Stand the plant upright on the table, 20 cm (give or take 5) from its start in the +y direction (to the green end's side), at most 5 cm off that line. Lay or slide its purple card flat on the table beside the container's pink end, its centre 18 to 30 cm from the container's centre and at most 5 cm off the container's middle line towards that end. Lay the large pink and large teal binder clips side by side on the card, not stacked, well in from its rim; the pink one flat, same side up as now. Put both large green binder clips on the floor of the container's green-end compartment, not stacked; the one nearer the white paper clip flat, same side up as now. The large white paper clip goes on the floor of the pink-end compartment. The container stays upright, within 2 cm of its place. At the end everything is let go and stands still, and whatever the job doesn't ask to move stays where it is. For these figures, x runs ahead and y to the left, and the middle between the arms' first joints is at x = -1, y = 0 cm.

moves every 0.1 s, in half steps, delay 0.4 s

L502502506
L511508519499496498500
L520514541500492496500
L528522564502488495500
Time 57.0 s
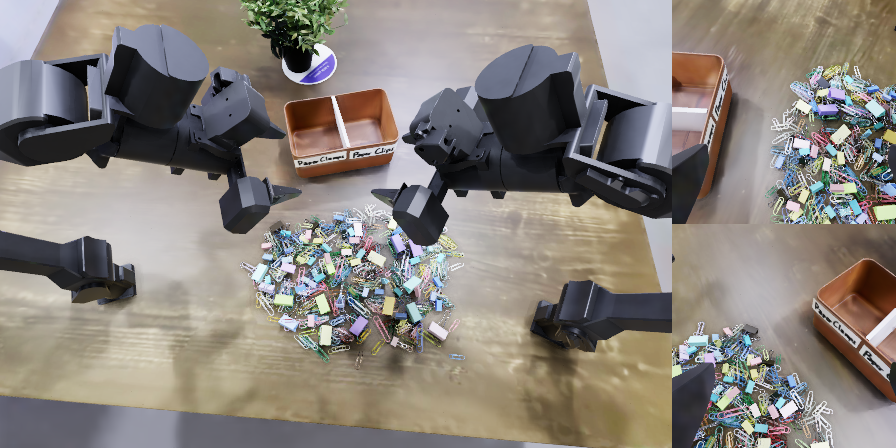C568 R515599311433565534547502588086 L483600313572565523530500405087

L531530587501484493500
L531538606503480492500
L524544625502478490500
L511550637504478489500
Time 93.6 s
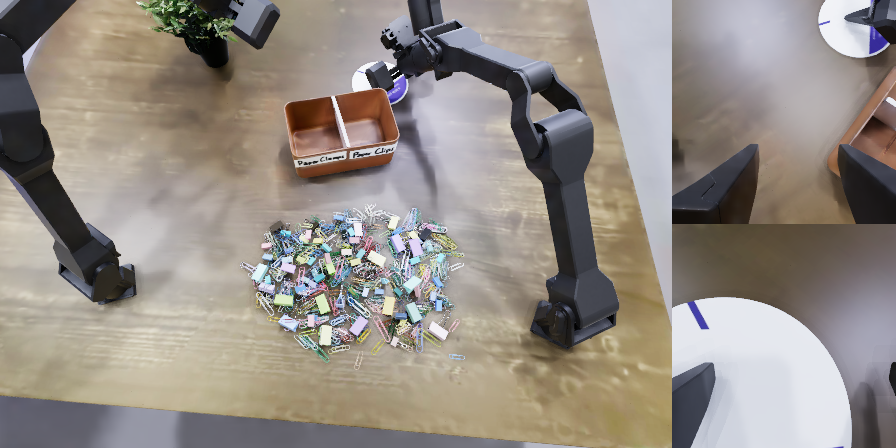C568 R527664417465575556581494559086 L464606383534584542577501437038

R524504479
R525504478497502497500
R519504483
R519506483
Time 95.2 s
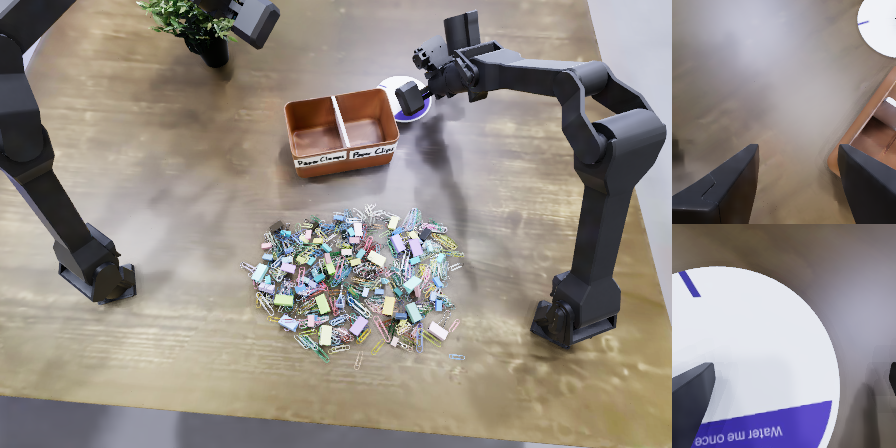C568 R544664403470577556584494554086 L464606383534584542577501437038

R525504478
R525506478497504499500
R518506481
R516504482
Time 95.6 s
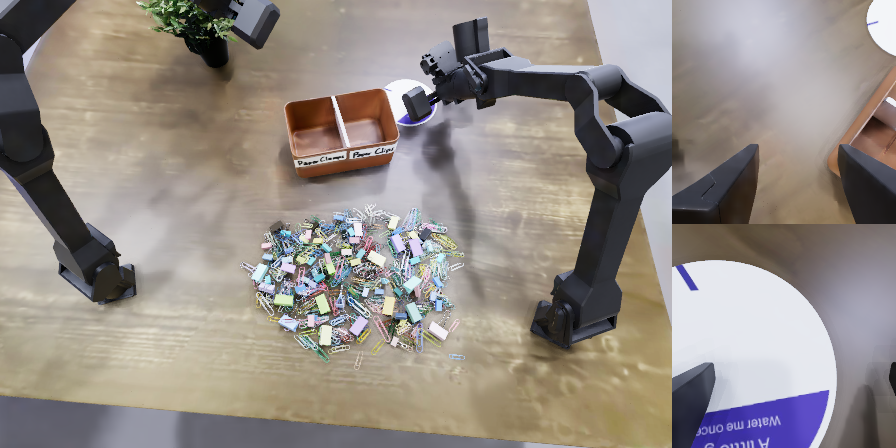C568 R548664399471577556585493553086 L464606383534584542577501437038

R522504480500502500500
R525506476499504498500
R525506476
R523506477497504499500
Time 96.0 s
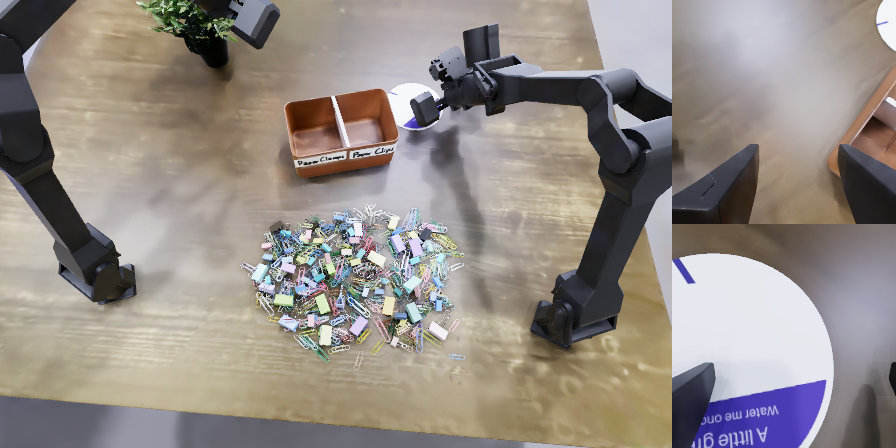C568 R552664396472578556585494552086 L464606383534584542577501437038

R525504478
R525506476
R518506481
R519504483500504500500
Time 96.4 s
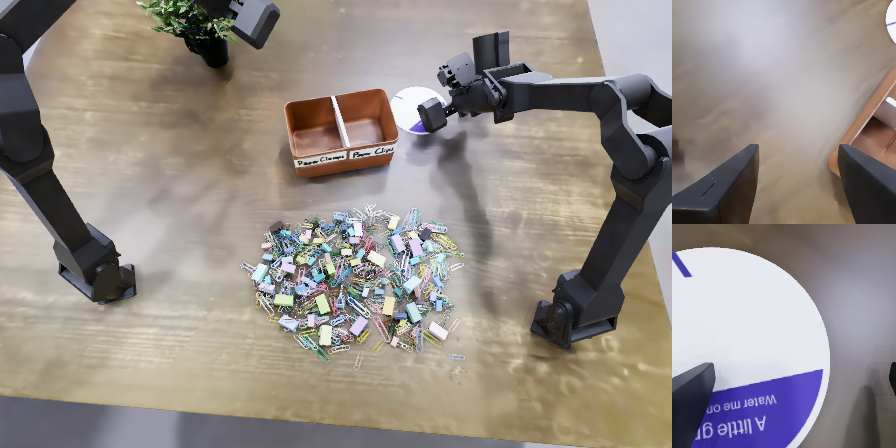C568 R556664392473578557586493550086 L464606383534584542577501437038

R522504480
R523504477498504501500
R525506476
R525506476499504498500
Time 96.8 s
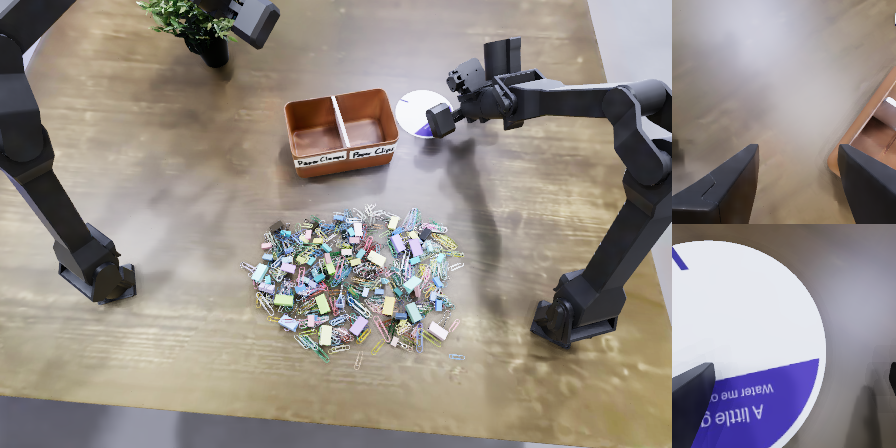C568 R560664389474578557587494549086 L464606383534584542577501437038

R525504476
R525506476497504499500
R518506481
R516504482499504498500
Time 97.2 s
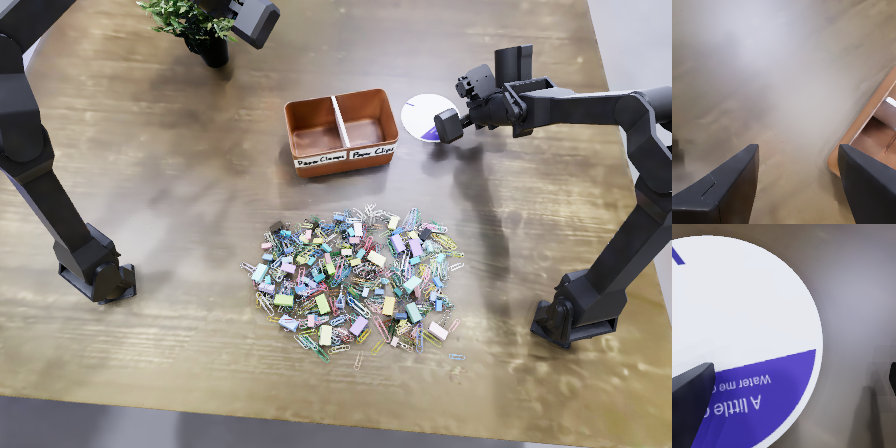C568 R564664385475577558588494547086 L464606383534584542577501437038

R521506478
R525504476497504499500
R526506475
R524504479498504501500
